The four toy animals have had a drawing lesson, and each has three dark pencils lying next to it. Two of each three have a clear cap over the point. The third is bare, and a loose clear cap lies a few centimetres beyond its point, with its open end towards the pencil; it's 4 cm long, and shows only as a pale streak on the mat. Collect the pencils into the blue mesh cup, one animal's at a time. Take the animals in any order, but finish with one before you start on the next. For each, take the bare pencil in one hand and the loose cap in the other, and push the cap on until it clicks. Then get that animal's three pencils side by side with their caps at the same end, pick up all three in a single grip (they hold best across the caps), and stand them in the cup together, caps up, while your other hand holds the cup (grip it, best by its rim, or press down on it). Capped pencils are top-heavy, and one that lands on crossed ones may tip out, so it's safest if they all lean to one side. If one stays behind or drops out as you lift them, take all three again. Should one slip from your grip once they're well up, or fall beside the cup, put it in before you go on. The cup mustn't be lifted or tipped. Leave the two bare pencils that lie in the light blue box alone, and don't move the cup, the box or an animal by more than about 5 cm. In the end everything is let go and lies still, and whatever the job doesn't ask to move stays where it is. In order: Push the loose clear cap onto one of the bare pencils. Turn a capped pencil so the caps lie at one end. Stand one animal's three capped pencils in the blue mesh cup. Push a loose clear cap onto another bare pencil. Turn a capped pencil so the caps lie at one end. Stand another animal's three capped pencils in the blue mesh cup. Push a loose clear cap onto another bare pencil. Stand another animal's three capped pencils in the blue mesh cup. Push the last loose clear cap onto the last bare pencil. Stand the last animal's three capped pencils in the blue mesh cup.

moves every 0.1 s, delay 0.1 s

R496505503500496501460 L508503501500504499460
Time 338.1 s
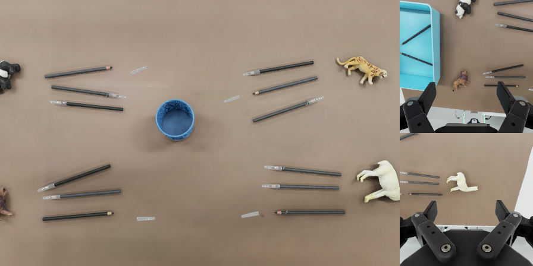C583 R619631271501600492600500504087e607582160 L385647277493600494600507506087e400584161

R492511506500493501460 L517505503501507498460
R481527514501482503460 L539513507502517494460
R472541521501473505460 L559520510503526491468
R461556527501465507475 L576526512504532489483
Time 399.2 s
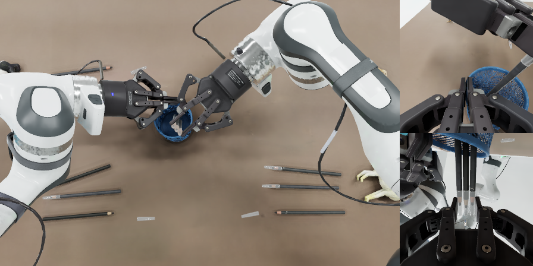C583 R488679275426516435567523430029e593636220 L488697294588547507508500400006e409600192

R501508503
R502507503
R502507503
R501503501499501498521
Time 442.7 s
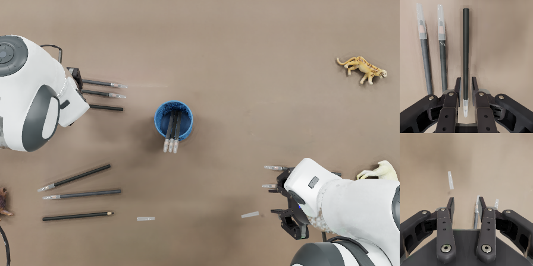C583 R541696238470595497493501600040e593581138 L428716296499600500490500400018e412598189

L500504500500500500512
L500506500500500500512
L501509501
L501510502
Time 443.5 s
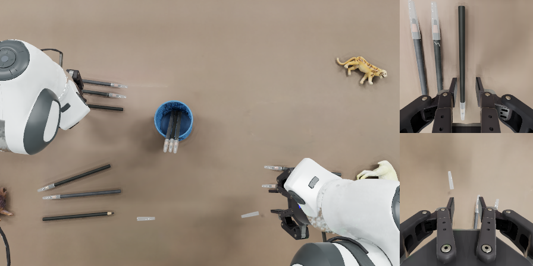C583 R541696238470595497493501600040e593581138 L427718294499600499490499400030e412598189

L502511505
L502510506
L502509506
L503508507
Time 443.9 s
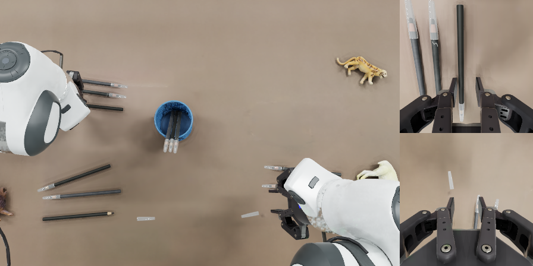C583 R541696238470595497493501600040e593581138 L427719294499600499490499400030e412598189

L503508507
L503508507
L502508506
L502506506
L501503506
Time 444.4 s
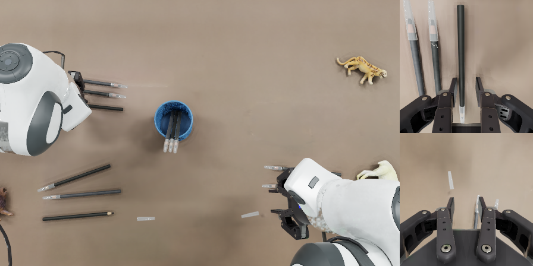C583 R541696238470595497493501600040e593581138 L428720294499600500490500401030e413598190

L501500505
L501499504
L500499502
hold
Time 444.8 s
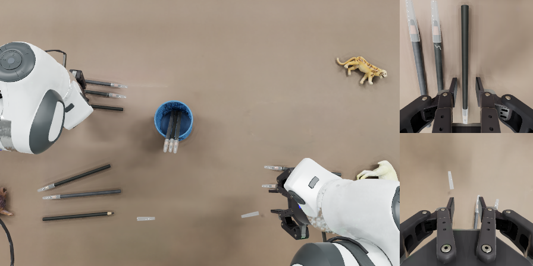C583 R541696238470595497493501600040e593581138 L428721295499600500490500401030e413599191

hold
hold
L499499498
hold
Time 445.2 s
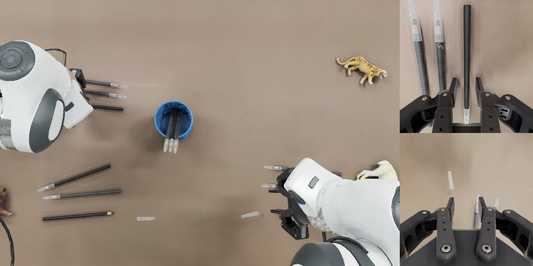C583 R541696238470595497493501600040e593581138 L428721296499600500490500401030e413599191

hold
hold
hold
L501500499500500499469
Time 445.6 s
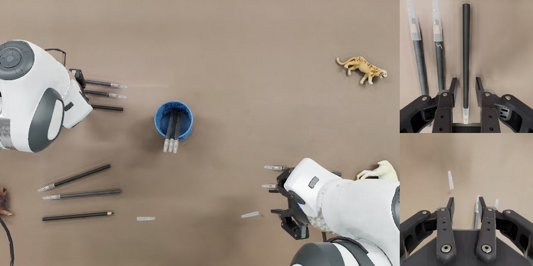C583 R541696238470595497493501600040e593581138 L428721296499600500490500400030e413599191

L501500499500500499469
L501500499500500499469
L501500499500500499484
L501500499500500499492
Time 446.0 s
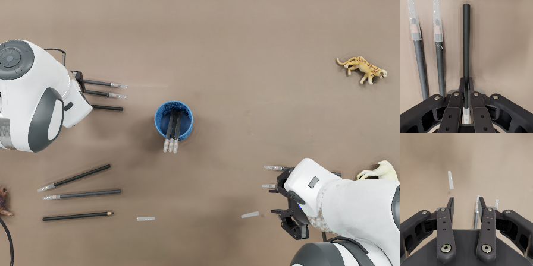C583 R541696238470595497493501600040e593581138 L428721296499600500490500400007e413599191

L501500499500500499492
L501500499500500499492
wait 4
L501492499
L501483499
L501467499
L501452499
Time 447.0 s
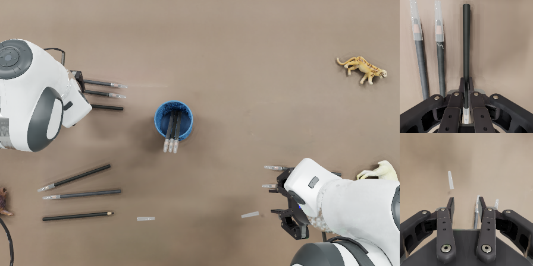C583 R541696238470595497493501600040e593581138 L428720296500600499491500400007e412599191

L500453499500485500492
L500460498500470500492
L500475498500454501492
L500487499500445501492
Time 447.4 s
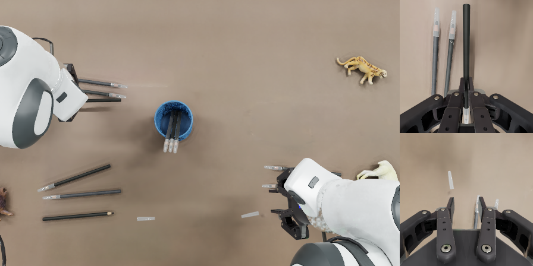C583 R541696238470595497493501600040e593581138 L429708296501600499508499400007e412596187

L502494500499439501492
L503496500499437501492
L503496501499437501492
L502496502499436501492
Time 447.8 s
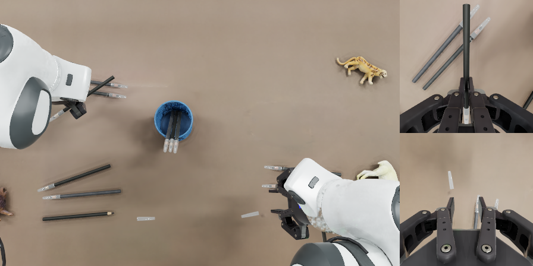C583 R541696238470595497493501600040e593581138 L430707296502600499564498424007e412596186

L502497503499436501492
L502497504499436501492
L502498504498436502492
L502499504498436502492
